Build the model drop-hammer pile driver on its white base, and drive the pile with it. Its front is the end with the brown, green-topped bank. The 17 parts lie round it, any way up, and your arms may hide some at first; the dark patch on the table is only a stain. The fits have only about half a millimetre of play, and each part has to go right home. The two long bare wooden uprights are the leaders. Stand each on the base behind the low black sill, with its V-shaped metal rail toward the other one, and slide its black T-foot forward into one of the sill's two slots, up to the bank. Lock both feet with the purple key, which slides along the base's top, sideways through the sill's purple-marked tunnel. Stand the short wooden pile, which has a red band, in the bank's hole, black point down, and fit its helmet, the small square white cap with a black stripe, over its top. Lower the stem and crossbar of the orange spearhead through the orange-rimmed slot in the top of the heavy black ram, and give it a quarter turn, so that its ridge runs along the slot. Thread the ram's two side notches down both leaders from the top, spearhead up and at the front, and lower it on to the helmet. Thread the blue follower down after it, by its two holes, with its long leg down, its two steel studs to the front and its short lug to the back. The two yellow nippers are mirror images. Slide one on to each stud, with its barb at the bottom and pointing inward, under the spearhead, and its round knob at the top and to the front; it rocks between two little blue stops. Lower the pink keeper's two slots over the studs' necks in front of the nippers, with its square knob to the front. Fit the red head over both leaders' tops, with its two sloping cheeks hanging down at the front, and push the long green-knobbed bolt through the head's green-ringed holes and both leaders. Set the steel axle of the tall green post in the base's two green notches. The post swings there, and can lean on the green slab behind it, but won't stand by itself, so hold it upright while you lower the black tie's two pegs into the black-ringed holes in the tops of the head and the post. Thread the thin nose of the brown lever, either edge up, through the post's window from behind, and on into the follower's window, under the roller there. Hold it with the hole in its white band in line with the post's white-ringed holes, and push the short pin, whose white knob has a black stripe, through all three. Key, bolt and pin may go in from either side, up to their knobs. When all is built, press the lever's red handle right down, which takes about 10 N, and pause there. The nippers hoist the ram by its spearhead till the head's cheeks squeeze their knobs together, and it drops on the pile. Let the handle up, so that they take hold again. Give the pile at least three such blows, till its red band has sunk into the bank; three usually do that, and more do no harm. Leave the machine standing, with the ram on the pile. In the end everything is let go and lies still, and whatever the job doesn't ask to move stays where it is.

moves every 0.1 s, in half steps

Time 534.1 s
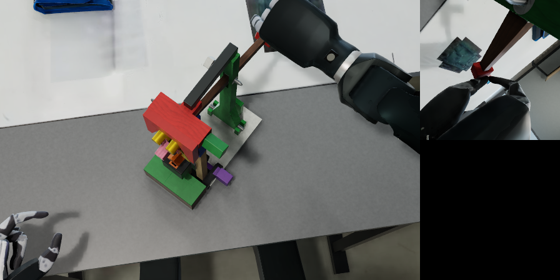C575 R524704351479574564421448533000e604685277 L442715273583508556456448573031e408719169

R495538485493496493500
R496538484493496493500
R501514492493496493500
R508490501491498493500
R510466503492498495500
R507442507
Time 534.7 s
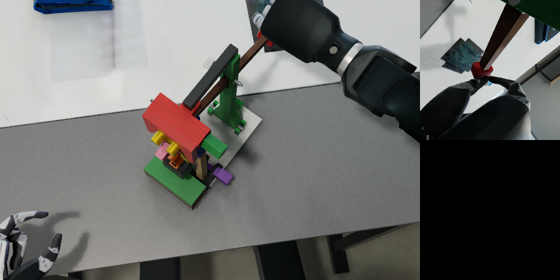C575 R524701350480577560420452535000e604681278 L442715273583508556456448573031e408719169

R504430504
R500426500
R497434494
R493442489
R495466491
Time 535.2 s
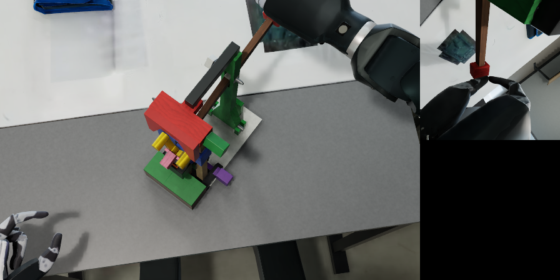C575 R524686350480577560420452535000e604673279 L442715273583508556456448573031e408719169

R498486498
R504520504
R507542509
R507558509e502518496
R506568505e500520496
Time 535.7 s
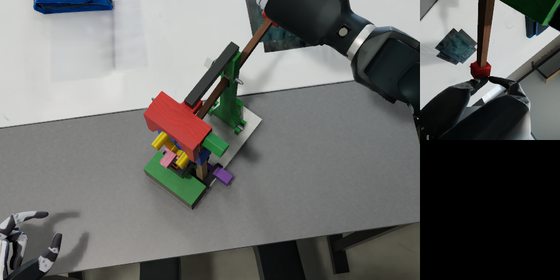C575 R524689351479576562420450533000e605674279 L442715273583508556456448573031e408719169

R504568500
R506582497494502495500
R505578492491500493500
R501578488491500493500
R497570488493500493500
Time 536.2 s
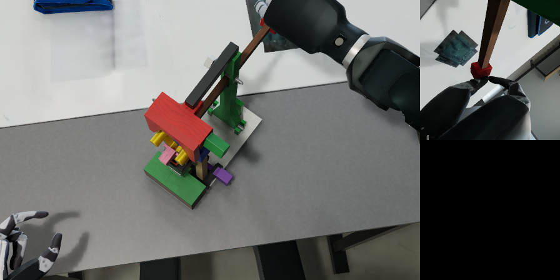C575 R524696352478574564421448532000e604678278 L442715273583508556456448573031e408719169

R495570485492500495500
R498564484490498495500
R496560482490498495500
R496560482491498493500
R494562479491498493500
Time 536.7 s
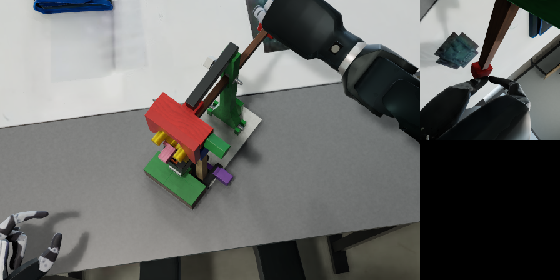C575 R524699352478573565421447533000e604681278 L442715273583508556456448573031e408719169

R492566479491496493500
R492570477489496493500
R492568475489496493500
R492562477489496493500
R494554479489496493500
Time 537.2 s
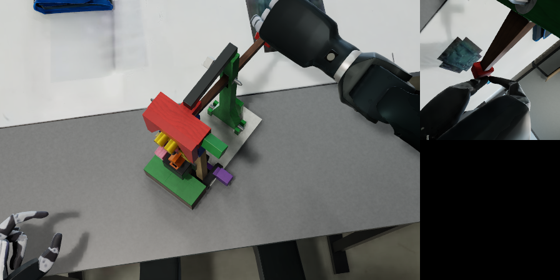C575 R524704351479574564421449533000e604683277 L442715273583508556456448573031e408719169

R495536485492498495500
R495538485492498495500
R495538485492498495500
R495536485492498495500
R495536485492496495500
R495538485492496495500
R495536485492496495500
R494536483492496495500
R494536483492496495500
R495536485492496495500
R501518492492498495500
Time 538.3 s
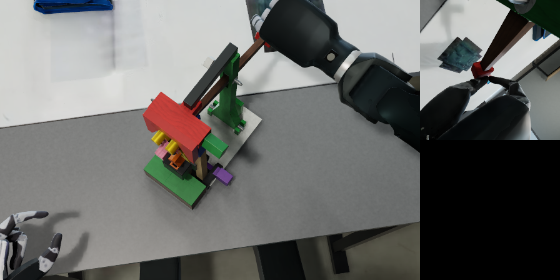C575 R524704351479574564421449534000e604682277 L442715273583508556456448573031e408719169

R506498499492498495500
R508478501492496495500
R509458507
R507444507
R502438502
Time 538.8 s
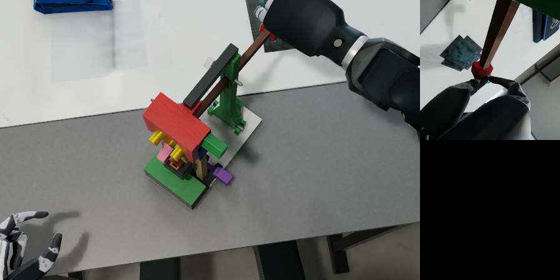C575 R525697351479577560420451535000e604677278 L442715273583508556456448573031e408719169

R498438498
R495442491
R493450489
R491456487
R495474491
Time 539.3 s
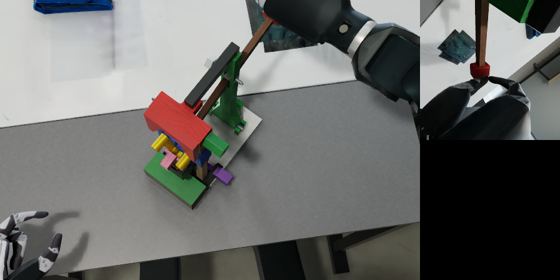C575 R524686349479577560419452535000e605671279 L442715273583508556456448573031e408719169

R498488498
R505520507
R509544511
R509560511
R509570509
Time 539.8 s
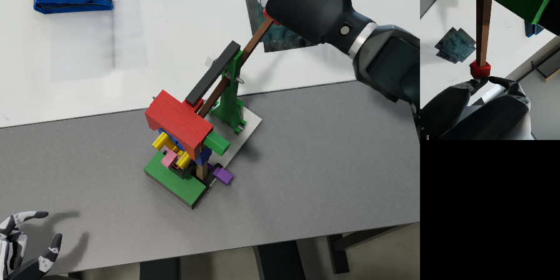C575 R524687351479575562420450533000e605672279 L442715273583508556456448573031e408719169

R504574502
R504592496493502493500
R505584492491502493500
R501582488491500493500
R499572488492500495500e498522496
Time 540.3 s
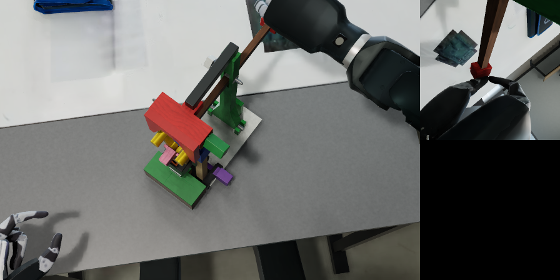C575 R524695352478573564421448532000e605678278 L442715273583508556456448573031e408719169

R497572486490500495500e498520496
R498562484491498493500
R496556484492498495500
R494558481492498495500
R494562481491498493500
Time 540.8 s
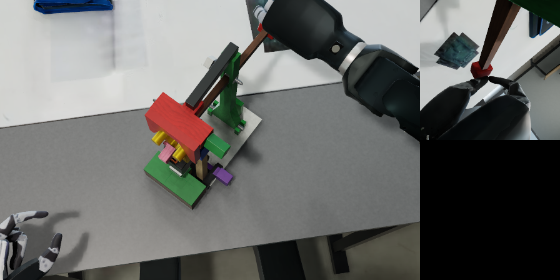C575 R524700352478573565421448533000e604679278 L442715273583508556456448573031e408719169

R494564479491498493500
R494560479491498493500
R492560479491496493500
R493540485492498497500
R495538485492498497500
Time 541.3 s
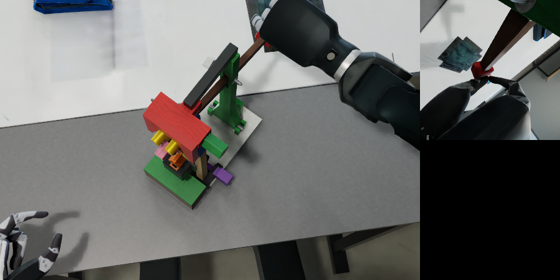C575 R524704351479574564421449533000e604681278 L442715273583508556456448573031e408719169

R493538485492498495500
R495538485492496495500
R496538484492496495500
R494538483492496495500
R495538485492496495500
R495538485492496495500
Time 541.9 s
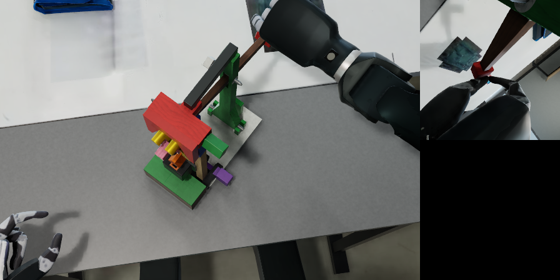C575 R524704351479574564421449533000e604681278 L442715273583508556456448573031e408719169

R494538483492496495500
R494536483492496495500
R496538484492496495500
R496538484492496495500
R496538484492496495500
R501518492493498493500
R508496499493498493500
R510474503492498495500
R507454507
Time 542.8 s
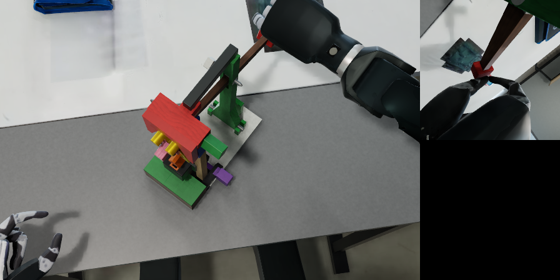C575 R525702350480577560420452535000e604679278 L442715273583508556456448573031e408719169

R506442505
R500436500
R498438496
R493440489
R491446487
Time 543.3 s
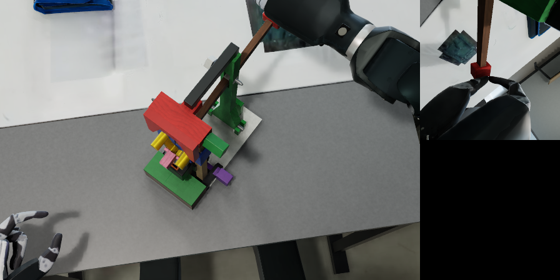C575 R524688350480577560420452535000e605671279 L442715273583508556456448573031e408719169

R489454487
R495472491
R498490496
R505518507
R509538511
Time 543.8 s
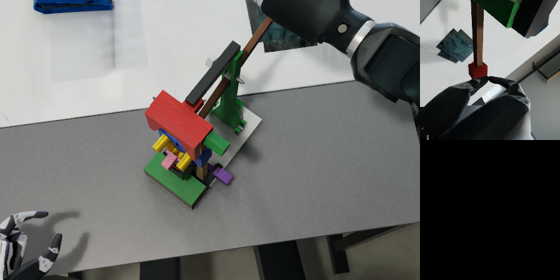C575 R523683349479577561419451534000e605668280 L442715273583508556456448573031e408719169

R509550511
R509560509
R506566505
R508580501492500495500
R506596497491500493500
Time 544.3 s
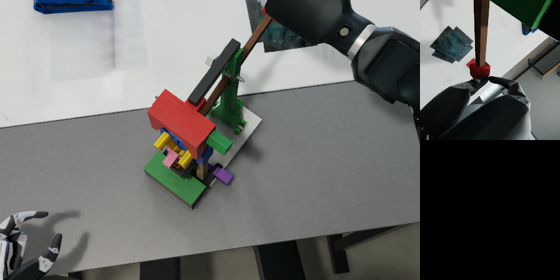C575 R524688352477573564421447531000e605673279 L442715273583508556456448573031e408719169

R505602492491500491500
R505584490489500493500
R501572488490500495500
R497564486492500495500
R497566486492500495500
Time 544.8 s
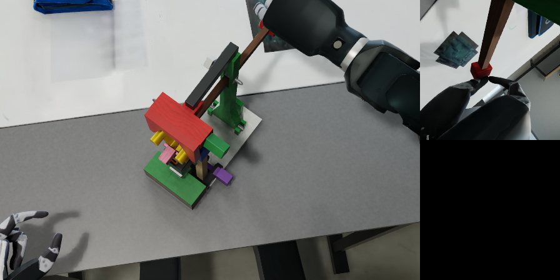C575 R524697352478573564421448532000e605678278 L442715273583508556456448573031e408719169

R496562484491498493500
R496564482491498493500
R494562481491498493500
R494562479491498493500
R494562479491498493500
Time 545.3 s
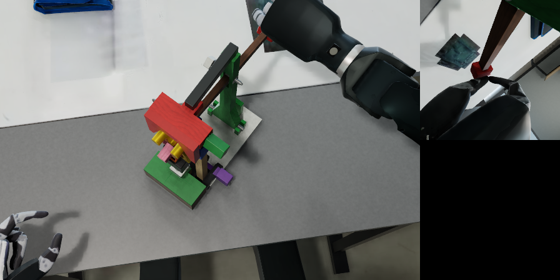C575 R524701351479573565421448533000e604680278 L442715273583508556456448573031e408719169

R494562479490498495500
R494558479490496495500
R494542483492496495500
R495538485492498495500
R495538485492498495500
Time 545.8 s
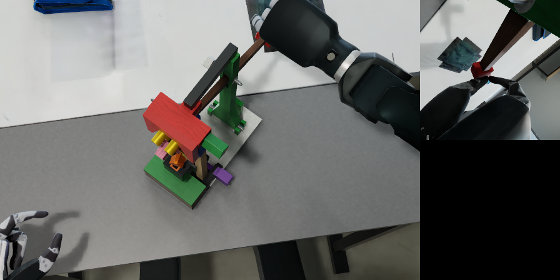C575 R524704351479574564421448533000e604682277 L442715273583508556456448573031e408719169

R495538485492498495500
R495538485493496493500
R495538485493496493500
R495538485492496495500
R494538483492496495500
R494538483492496495500
R494538483491496493500
R495538485491496493500
R496538484492496495500
R494538483492496495500
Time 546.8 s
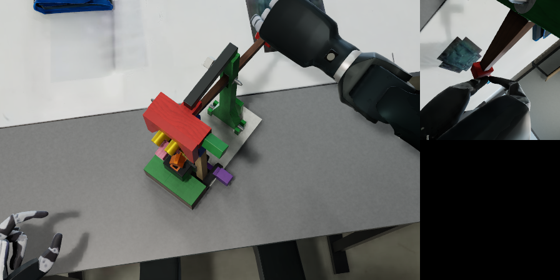C575 R524704351479574564421449533000e604681278 L442715273583508556456448573032e408719169

R496538484492496495500
R501516490492498495500
R507494495492498495500
R510474499493498493500
R511456507
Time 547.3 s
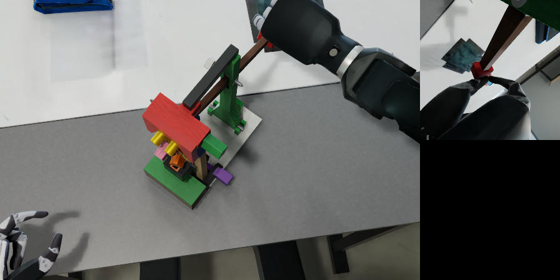C575 R525702350480577560420452535000e605679278 L442715273583508556456448573032e408719169

R505442507
R502438502
R497434494
R491432489
R486432481500496502500
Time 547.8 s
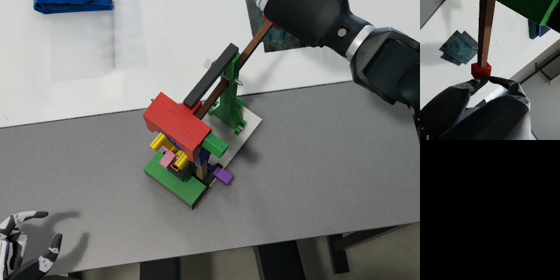C575 R524687349480578560420452535000e605671279 L442715273583508556456448573032e408719169

R482432476498496504500
R479472466491492513500
R478508458486490521500
R484538454481490526500
R491556451477492528500
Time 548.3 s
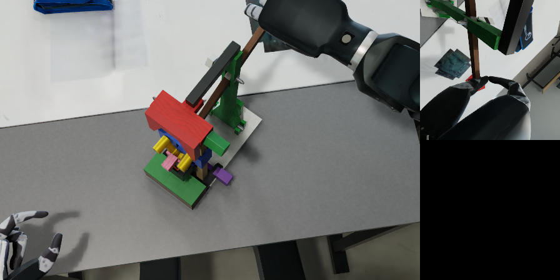C575 R518682340462578550426442534000e607672278 L442715273583508556456448573032e408719169

R497556451475494528500
R501550452477494530500
R508542455479494532500
R514542455477496532500
R524542456477498530500
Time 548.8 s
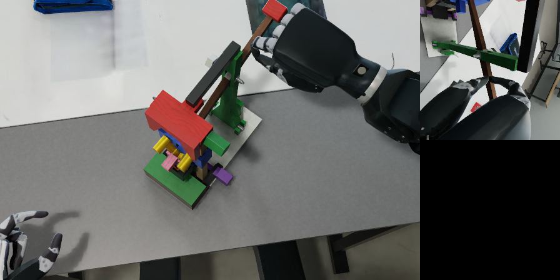C575 R518688329438570535443429541000e612685271 L442715273583508556456448573032e408719169

R526538456479500530500
R532544455477502530500
R537552453475502530500
R543556450473504528500
R545556450471506527500
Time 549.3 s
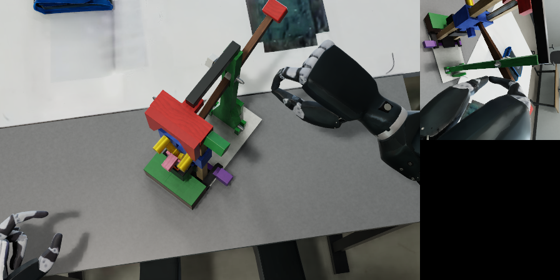C575 R524694320422557526462424553000e619696260 L442715273583508556456448573032e408719169

R551554449473506530500
R555552449473508530500
R561552449473510528500
R563548448477512526500
R544538462485508515500
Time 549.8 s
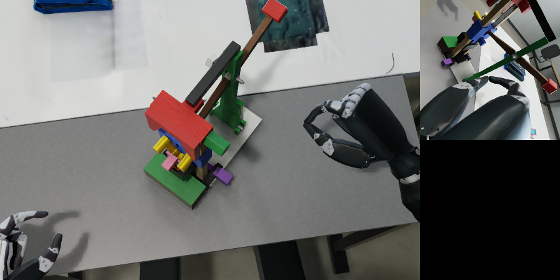C575 R537702309411538523488430570000e627705241 L442715273583508556456448573032e408719169

R544536462483508514500
R554526459484512521500
R550528462486512517500
R550534459485512515500
R557528453484514519500
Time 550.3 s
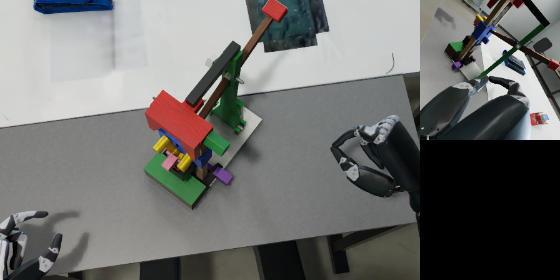C575 R548705301408526529506436577000e631706227 L442715273583508556456448573032e408719169

R557526453484514517500e516506417
R552528455487512513500e513502421
R546526458489512511500
R540524464489510509500
R533518469489508507500
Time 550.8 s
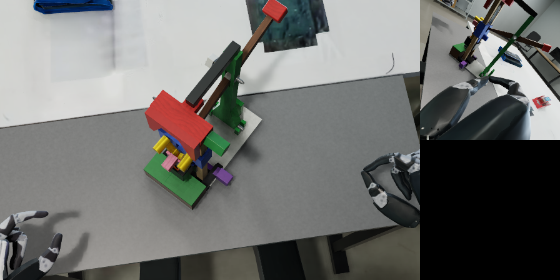C575 R560709293409519537521444580000e634706212 L442715273583508556456448573032e408719169

R526510476493506505500
R520508478495504506500
R518506482495504506500e499504468
R514506483496504504500e497506470
R512508483496504504500
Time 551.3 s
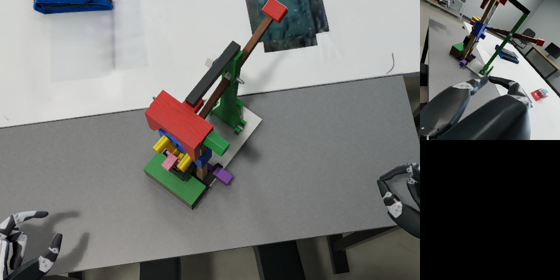C575 R565709290410517541526447580000e635705206 L442715273583508556456448573032e408719169

R510510483496504504500
R511506485498504504500
R509504489
R505504492
R500502496
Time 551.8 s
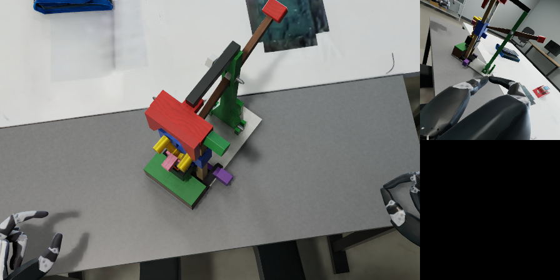C575 R566710287411516542529449581000e635705203 L442715273583508556456448573032e408719169

hold
hold
hold
hold
hold
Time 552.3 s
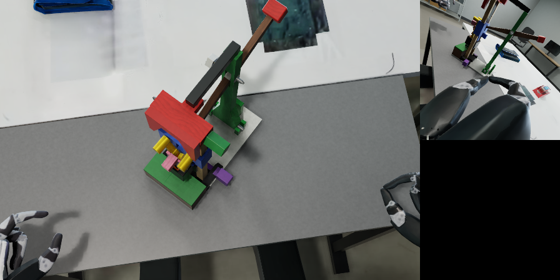C575 R566710287411516542529449581000e635705203 L442715273583508556456448573032e408719169

hold
hold
hold
hold
hold
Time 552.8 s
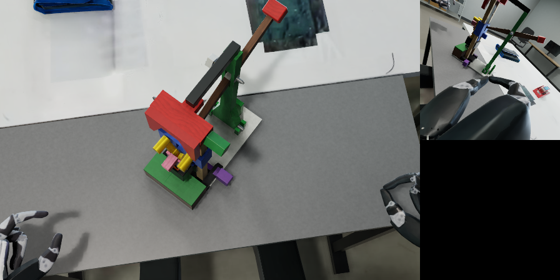C575 R566710287410516542529449581000e635705202 L442715273583508556456448573032e408719169

hold
hold
hold
hold
hold
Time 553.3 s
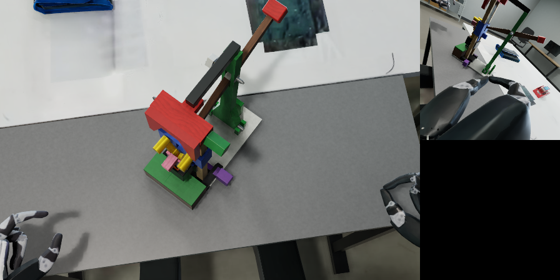C575 R566710287410516542529449581000e635705202 L442715273583508556456448573032e408719169

done
